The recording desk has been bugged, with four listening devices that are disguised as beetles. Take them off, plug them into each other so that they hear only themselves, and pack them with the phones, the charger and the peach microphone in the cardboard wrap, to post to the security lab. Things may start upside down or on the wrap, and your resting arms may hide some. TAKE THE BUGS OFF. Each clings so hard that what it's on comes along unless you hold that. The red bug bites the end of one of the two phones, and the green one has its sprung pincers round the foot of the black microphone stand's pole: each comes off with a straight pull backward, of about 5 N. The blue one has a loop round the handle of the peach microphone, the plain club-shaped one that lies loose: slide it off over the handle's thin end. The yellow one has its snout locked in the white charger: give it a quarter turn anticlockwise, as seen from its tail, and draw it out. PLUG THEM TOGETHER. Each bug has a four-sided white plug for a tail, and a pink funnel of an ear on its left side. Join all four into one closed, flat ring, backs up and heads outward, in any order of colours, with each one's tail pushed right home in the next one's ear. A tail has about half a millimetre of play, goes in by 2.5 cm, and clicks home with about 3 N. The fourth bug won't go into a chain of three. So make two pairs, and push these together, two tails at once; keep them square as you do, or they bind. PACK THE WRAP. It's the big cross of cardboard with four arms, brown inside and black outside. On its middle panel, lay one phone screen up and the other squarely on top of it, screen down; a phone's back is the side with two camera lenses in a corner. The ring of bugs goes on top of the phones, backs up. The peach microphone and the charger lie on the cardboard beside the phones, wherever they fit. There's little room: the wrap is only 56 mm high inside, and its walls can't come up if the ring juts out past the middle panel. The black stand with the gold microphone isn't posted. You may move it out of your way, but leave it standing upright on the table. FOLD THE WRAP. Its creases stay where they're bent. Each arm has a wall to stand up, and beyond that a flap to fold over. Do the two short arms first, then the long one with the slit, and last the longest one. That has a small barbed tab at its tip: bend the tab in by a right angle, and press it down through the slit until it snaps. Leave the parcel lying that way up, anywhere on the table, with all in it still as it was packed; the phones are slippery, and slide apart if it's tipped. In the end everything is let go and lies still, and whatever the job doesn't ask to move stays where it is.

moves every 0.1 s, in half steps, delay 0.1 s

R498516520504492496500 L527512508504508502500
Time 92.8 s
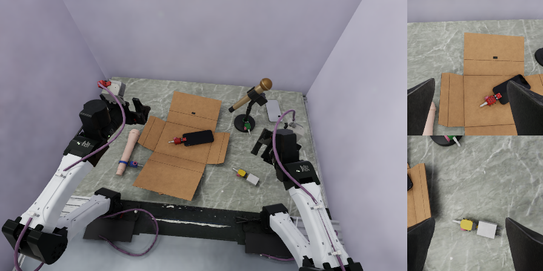C558 R565683346513566574591522465088 L444655377533519593594484470087

R496530543509484493500 L554522517506516501500
R496542561513476491500 L577532525510522503500
R496524561515480493500 L565522526510520503500
R495512573523478490500 L563512528516518502500
R492506581527474489500 L567502528522520500500
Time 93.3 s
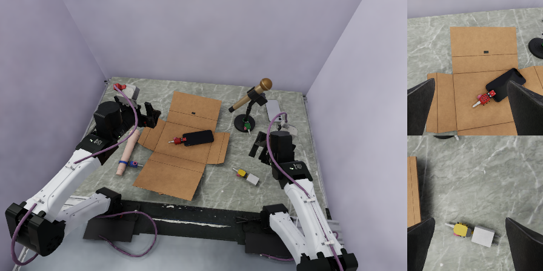C558 R564693350509567574594518472088 L454664379541522589591486462087

R494518587529472489500 L581500529526526500500
R497506575525476492500 L571496524522522498500
R495502579529476491466 L571498526522524498500
R494500583531472489466 L577494525524526498500
R494510591533470487475 L591500526524530498500
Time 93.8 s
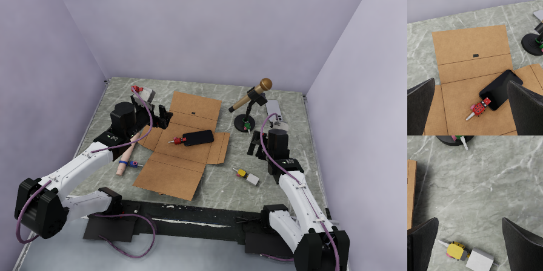C558 R563701360502563578598515486067 L465670384550518585587490451087

R497506575527476489500 L576502519520526498500
R495500579531474489500 L574500517520526498500
R494494583535474491500 L576494519524526498500
R494504591535472489500 L589500524524530498500
R497502575529476489500 L578496519522526498500
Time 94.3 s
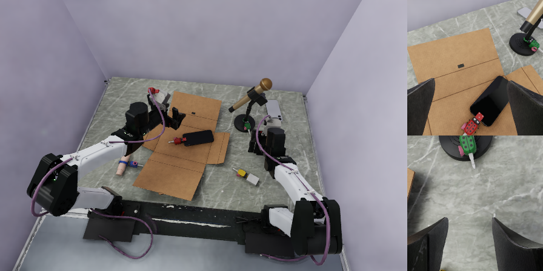C558 R563710370494558581599511500054 L478677389561515578579494439087

R497494573531476489500 L578484521524528496500
R497486575535476491500 L583466524529528493500
R497494579533474491500 L597464529531532491500
R498494562527478491500 L582468522528526493500
R497484555527482491500 L582474520526528494473
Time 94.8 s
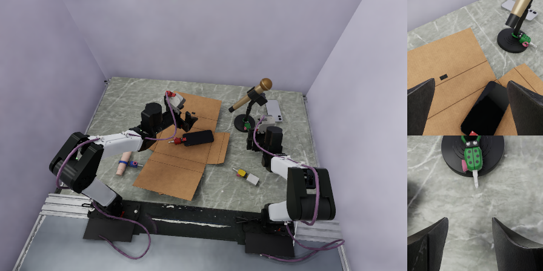C558 R562718380485553583599506514054 L492685393572514568569498428087

R497468555529484493500 L582472522528528493473
R499470554528486493500 L595476527528532493480
R502474546524490494500 L580480521524528494500
R503472550522492496500 L580484517522528496500
R501466556522494496500 L584482516524530494500
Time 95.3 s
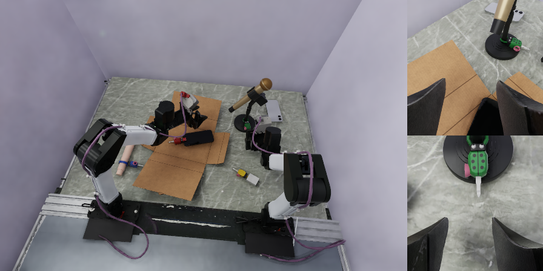C558 R561722383480550584598503522054 L505690397581510558558503419061

R500468560520496498500 L597486523526532494500
R501466556520498498500 L580488517522528496500
R500460546520498498500 L578496513520528496500
R500458538520498498500 L574490513520528496500
R499458536518498498500 L576486515522526496500
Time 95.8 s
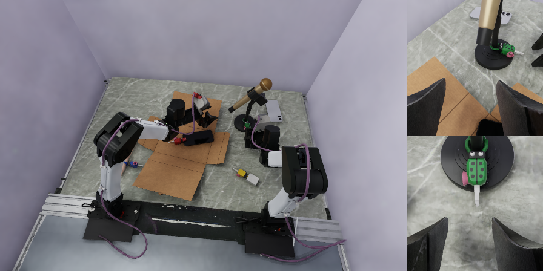C558 R561723387479549584597502523054 L518694402588507547546509412061

R501458536518498498500 L571488511518522496500
R501460534518498498500 L561488506514518497500
R501464530516498499500 L553482507512514497500
R500478518510498499500 L545482506510512497500
R501492508 L532486503508508499500
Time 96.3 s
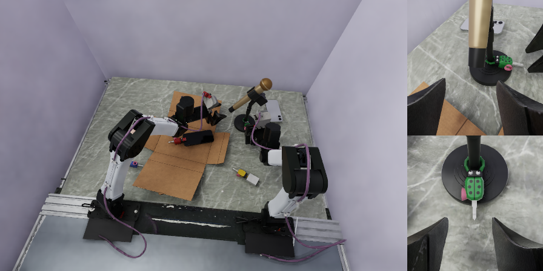C558 R561719391479543588597500523054 L528695405592503539538514409061

L528490501506508499500
L526492502504506500500
R502504498 L528490503504506500500
L531492505
L531492505
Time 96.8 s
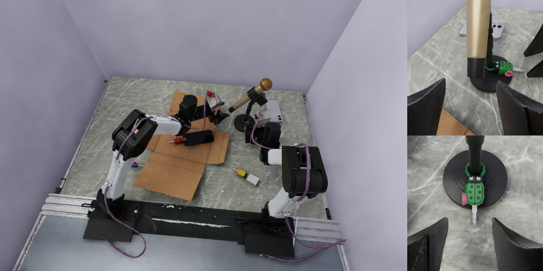C558 R560718391478542588597500524054 L532695406593502537537515408061

L526492504
L520494502
L514492501
L512490503
L512490503
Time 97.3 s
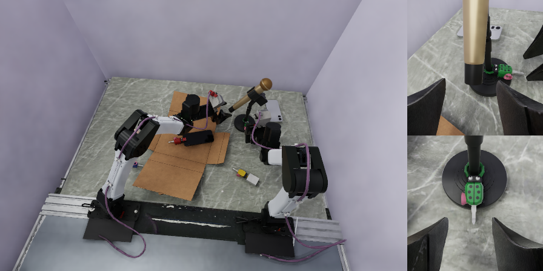C558 R561718391478542588597500524054 L534695406593503536536515408061

L512488503
L510492501
L506496499
hold
hold
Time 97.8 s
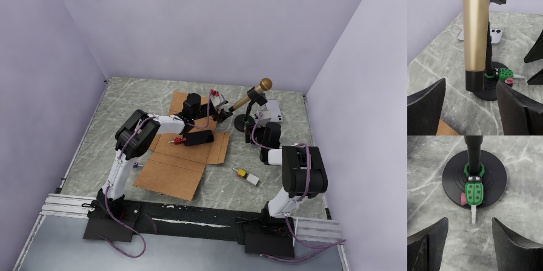C558 R561718391478542588597500524054 L535694407593502536535517408061

hold
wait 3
L502492496
L501488494504500498500
L518484496504502496500
L530480499506502495500
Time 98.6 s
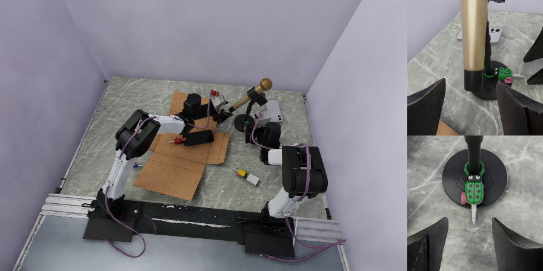C558 R561718391478542588597500524054 L536694406594502535534517408061

L536478503506502495500
L533488505
L525500508
L517508512
L515510513
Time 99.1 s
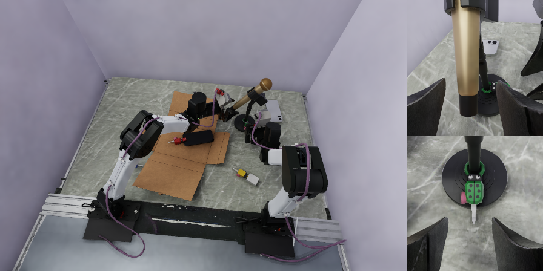C558 R561718391478543588597500524054 L542690406595498532532519407061

L511508509
L511506507
L513504509
L513502511
L507502511
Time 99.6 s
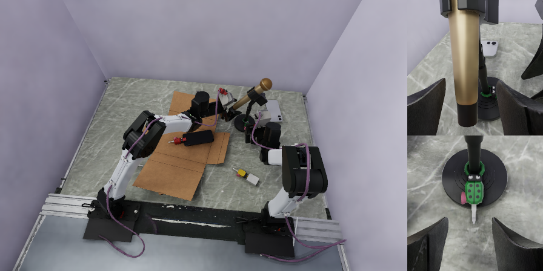C558 R561718391478543588597500524054 L545691407595499532531519407061

L503504508498494500500
L499506506498494500500
L499504506498494500500
L499504506
L499504506
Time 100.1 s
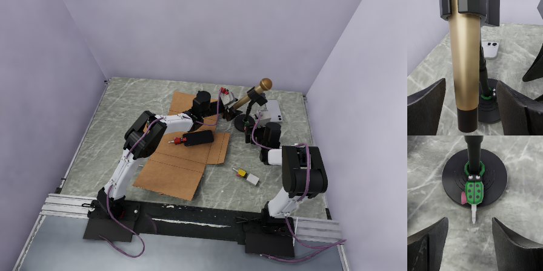C558 R561718391478543588597500524054 L546691408595499532532519407061

L498504504
L498502504
hold
hold
hold
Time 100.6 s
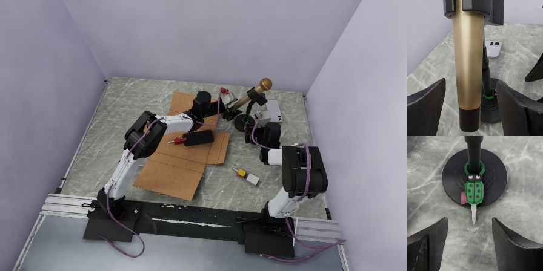C558 R561718391478543588597500524054 L546691409594499534534518408061

hold
L500500498500500500460
L500500498500500500460
L500500498500500500460
L500500498500502500473
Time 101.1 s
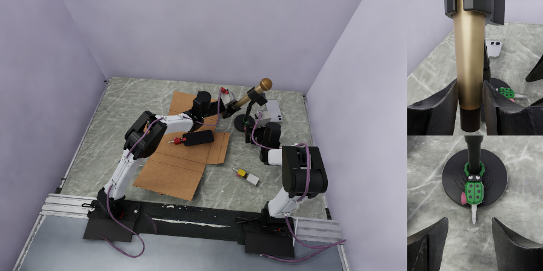C558 R561718391478543588597500524054 L546691409594499535534518408028

L500502498500502500473
L500500498500502500473
R498504516502500502500
R497510530504500504500
R496512539506500503500
R494506541508500503500
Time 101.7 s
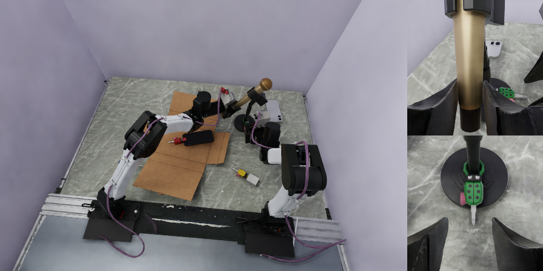C558 R561720393478544587597500524054 L546691409594499535534518408028

R492494539510500503500
R489484537512500503500
R489484535510500503500
R488488527508500503500
R488492525506500503500
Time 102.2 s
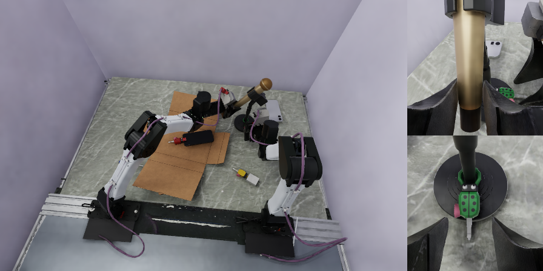C558 R561723397478543588597500524054 L546691409594499535534518408028

R488494525506500501500
R486494525506500501500
R488494521506500501500
R490490517506500501500
R489490513506500501500
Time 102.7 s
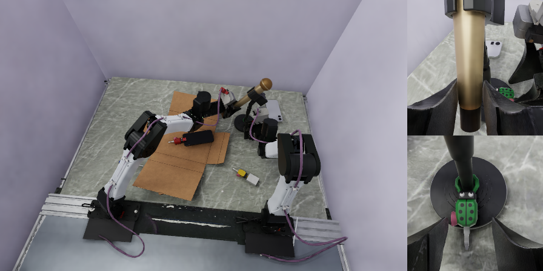C558 R561724400478543588597501524054 L546691409594499535534518408028

R489488511506500501500
R489490511506500501500
R489488511506500501500
R491490511506500501500
R495492507
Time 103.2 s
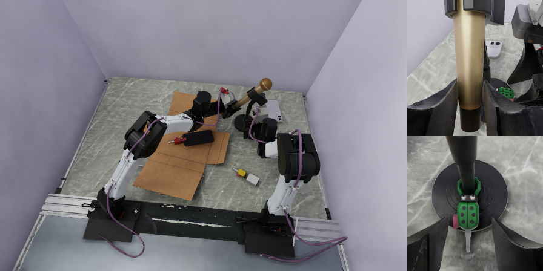C558 R560723401478541588597500524054 L546691409594499535534518408028

R498496504
hold
hold
hold
hold
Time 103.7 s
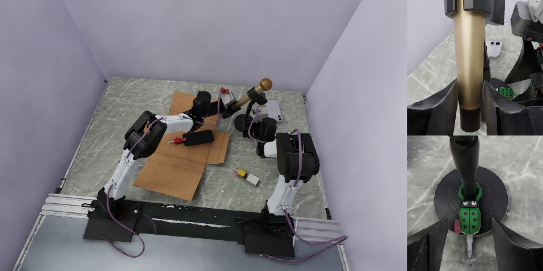C558 R559722402478539589597500524054 L546691409594499535534518408028

R500502498498500500460
R500502498498500500460
R500502498498500500460
R500502498498500500471
R500502498498500500471
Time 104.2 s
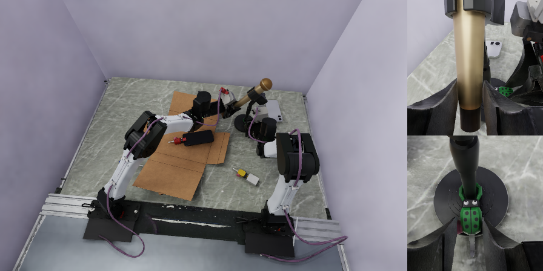C558 R559722402478539589597500523031 L546691409594499534534518408028

R500502498498500500471
R503502486
R506502473
R509502463
R510502455
R508502453
R506502461 L497500508
R507500465 L495502513500492500490
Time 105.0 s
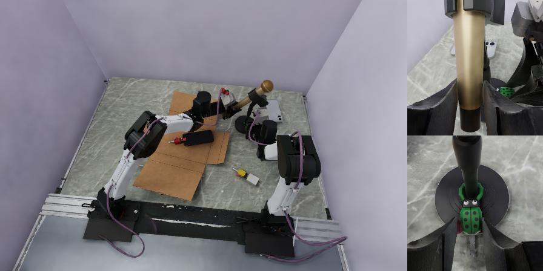C558 R560722398479540589597500523031 L547691407595499530530518406028

R507500465 L495500513500490500490
R509500463 L495500513500492500490
R508500461 L495500513500492500490
R507496469 L495500513500492500490
R502494476502494500490 L497500510500492500490
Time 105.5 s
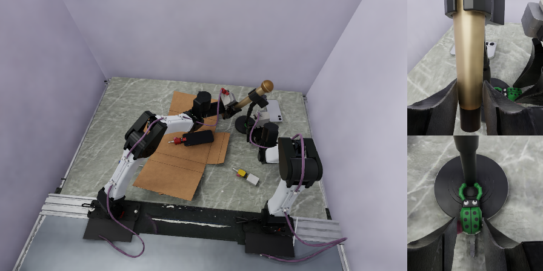C558 R561723395480541589598501522031 L547691407595499531531518407028

R502492482504494500490 L497500508
R502492484 L495500507
R505492486 L495500507
R505490487 L494502505
R505490489 L494500505
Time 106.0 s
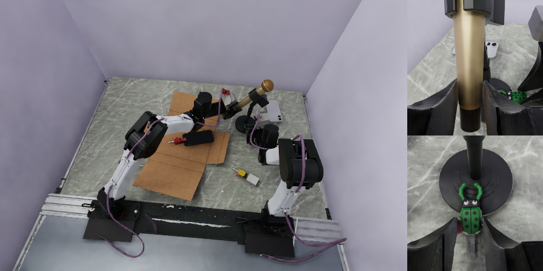C558 R561723393479542588597502523031 L547691407594499533533518407028

R502490496 L494500505
R500492500 L496502504
R500496502 L496500502
L496502502
L496502502
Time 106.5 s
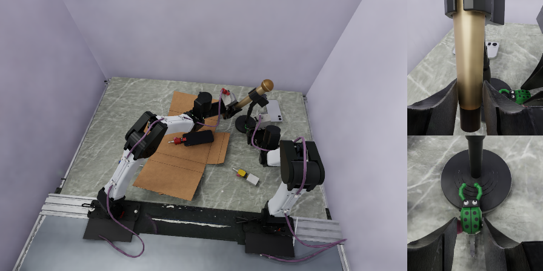C558 R561722392477540589597501525031 L547691407594499534533518407028

L496500502
L496502502
hold
L496500502
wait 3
L498502502500500500526
L498500502500500500526
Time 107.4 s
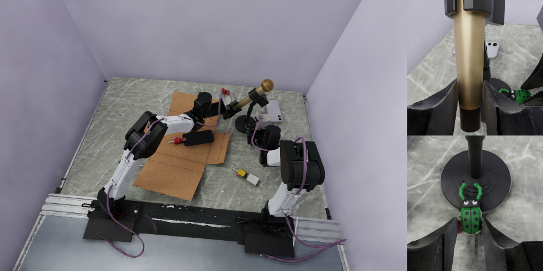C558 R561722392477539589597500525031 L547691407594499534533518407028

L498500502500500500524
L505496493
L514496481500508500500
L516496480500508500500
L514496481500508500500
R501488486 L510494481500508500500
R499474472 L504492482500506500500
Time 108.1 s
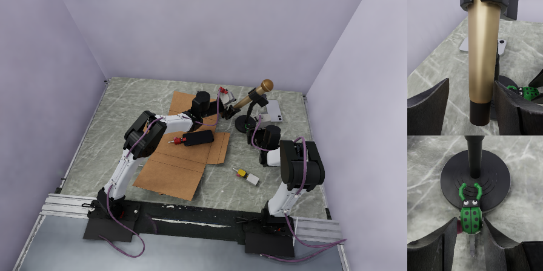C558 R561722392477539589597500525031 L545692410593500537536518409052

R498460460 L492488483
R498452458 L482484482
R499464466494494499490 L468470477
R499486470488486499490 L459444474505504493500
R497500472482474496490 L449422475509504491500
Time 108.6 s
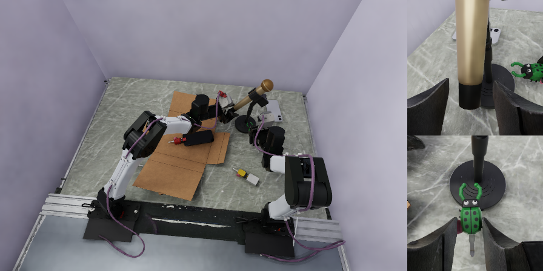C558 R561711387477535591597499525031 L542698407593505535534515407052

R492500475479460494490 L442412481511502491500
R486488481483448492490 L447428491510500497500
R481474486487440491490 L455448494504500504500
R478482480487436491490 L459476490498502518500
R473494472483434492490 L456504484491502531500
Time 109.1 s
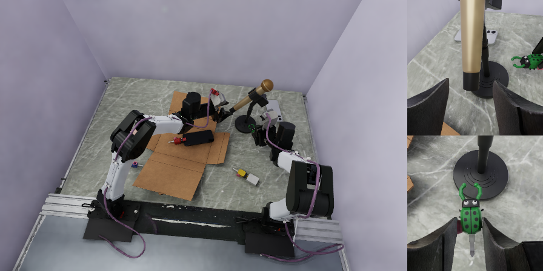C558 R564709384463543582591497542031 L535690403594505535533516407052

R471506467483434494490 L446522481486502542500
R473516464479432494490 L440530478482500548500
R472528460478432496490 L435536476481500552535
R474530458478434496490 L435536476479500552535
R474532454478434498490 L436530482481500552525
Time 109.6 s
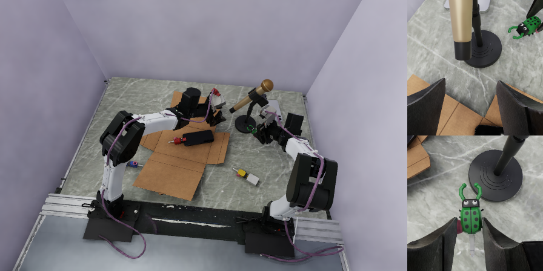C558 R564708383443552564571493570031 L527696398590531531528514405073

R473532452478434498490 L436520486483498552500
R473538452478434500490 L432516484483498552500
R475542448478436502490 L430516482483498554500
R475540448480444504490 L430520478481498554500
R475534448481452508490 L428528477481498556500
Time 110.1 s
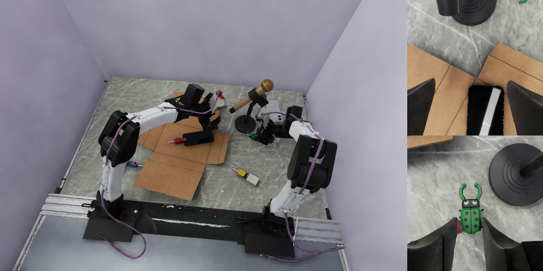C558 R564715380430562537543495590031 L518701394576560525524510403086

R476538456485466509490 L429542474477498556500
R477544466487476511490 L429558471475500559500
R479544472489486511490 L429568467472500561500
R480540476489492513490 L432566462473502559500
R480528478489494513490 L445548467478502546500
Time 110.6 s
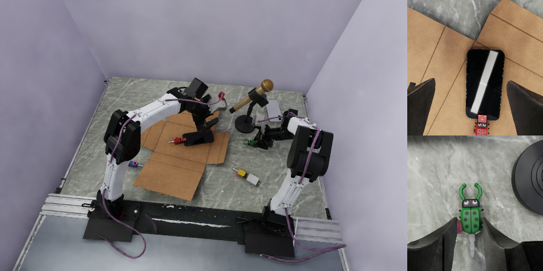C558 R563723377427564522527497596031 L508705392555581518523506403086

R480518480489496513490 L451536468482502540500
R480512480489498513490 L459528472485502534500
R480508480489498513490 L468524477487502529500
R480506478487498513490 L474522480488502525500
R480506476487498513490 L476520482490502523500
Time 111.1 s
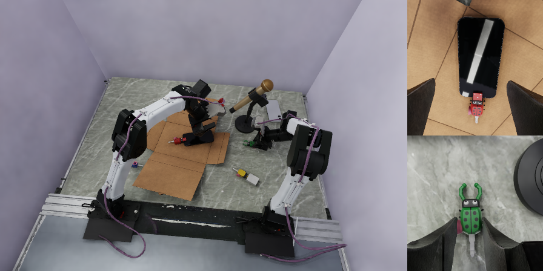C558 R563726377427564522526496596031 L501711389538592511523502403086

R480504476487498513490 L478518482490504523500
R482502480489498511490 L478518484490504521500
R488500483491500507490 L483514486492504517500
R493500489494500505490 L483514486491502515500
R495500494 L485512485493502515500
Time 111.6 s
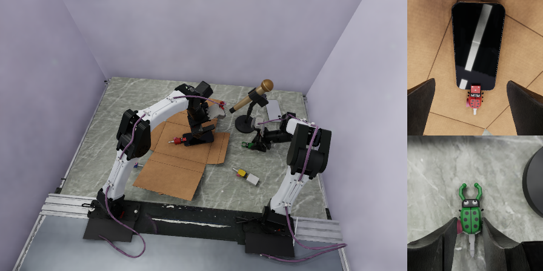C558 R561726375423561519526502597031 L498713387529595507523500403086

L491508491495502511500
L493508493497502508500
L495508492497502506500
L497508492497504506500
L497506492497504506500
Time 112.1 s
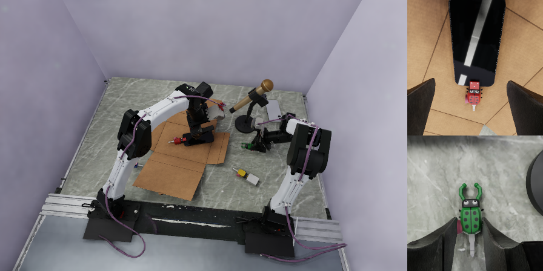C558 R561726374423561519526503597031 L497713386526596506523500403086

L499506494496502504500
L500504496
hold
hold
hold
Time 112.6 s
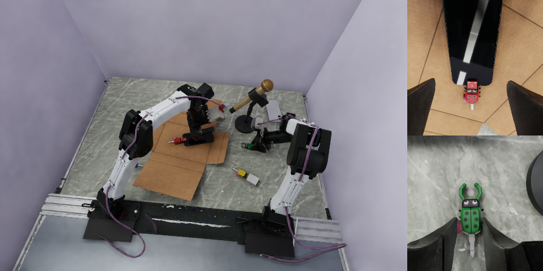C558 R561726374423561519526503597031 L496714385524597504522499402086

hold
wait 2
R502500500500500498518
R502500500500500498518
R502500500500500498517
hold
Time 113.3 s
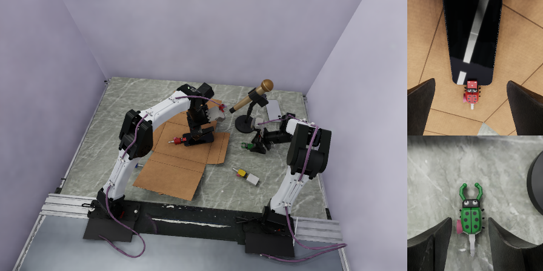C558 R561726374423561519526503597046 L496714385524597504522499402086

hold
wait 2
R504494502 L510520499504502500500
R506490501 L520540498508504499500
R508480501 L520556500506504499500
R510472501 L516564497
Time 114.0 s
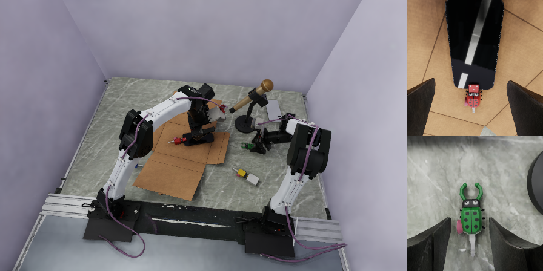C558 R561726374423561518526503597047 L498716386524597505521500402086

R510472503 L510544503
R517460508 L507542505
R521450514508500497500 L502538504
R524446516510500495500 L500540500
R521452514510500495500 L496534496
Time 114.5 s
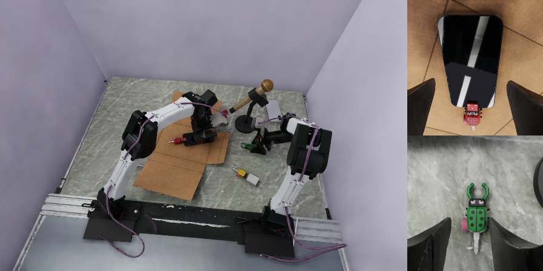C558 R561724372422560516526508596047 L501723386525597507519502402086

R519458510510498495500 L495530494
R519462510510498497500 L496524496
R521462512510498495500 L495522494
R521460512510500495500 L493524495
R519458512510500495500 L491526493
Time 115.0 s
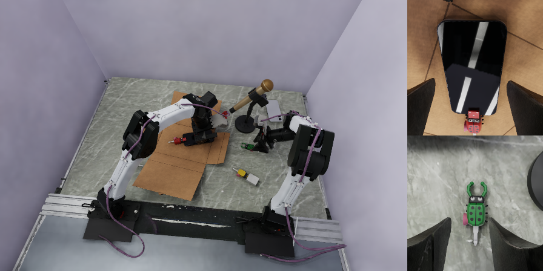C558 R562720372422560516526508596047 L501725387526596507519502402086

R519460510510500495500 L491526493
R517466512510500495500 L491522493
R517472512510500495500 L491520493
R515476513510498495500 L491518493
R515476515512498495500 L491516493
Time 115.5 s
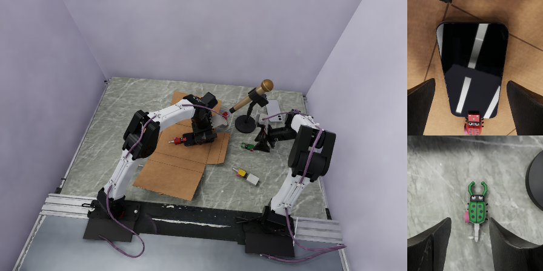C558 R562718372422560516526508596047 L501726387526596507519502402086

R515476515512498495500 L491516493
R513480513510500495500 L491514493
R509488507506500497500 L496508496
R504496502 L498504498
hold
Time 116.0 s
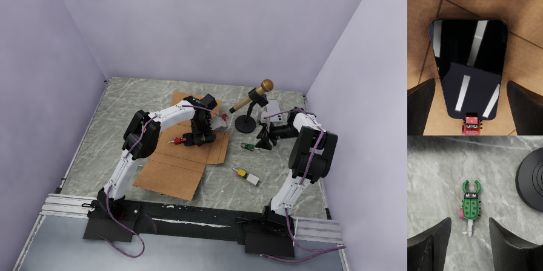C558 R564715374423561519525503597047 L500728386524597506519501402086

hold
hold
hold
hold
L500498500500500500460
L500498500500500500460
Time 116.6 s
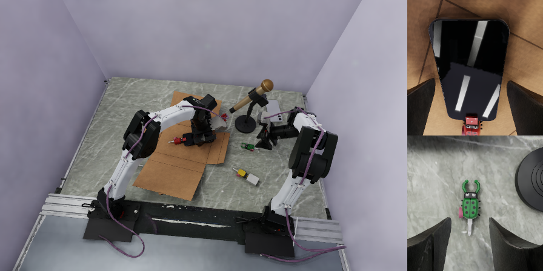C558 R564715374423561519525502597047 L500729386524597506519501402081

L500498500500500500460
L500498500500500500460
L500498500500500500460
L500498500500500500460
L500478500
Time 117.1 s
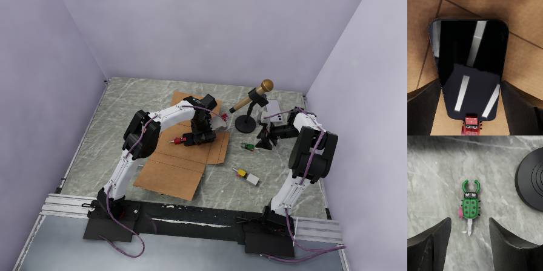C558 R564715374423561519525502597047 L500729386524597506520502402072

L500458500
L502440498
L506420501
L514420497508508497490
L515430485510514497490
L521436464514528499490
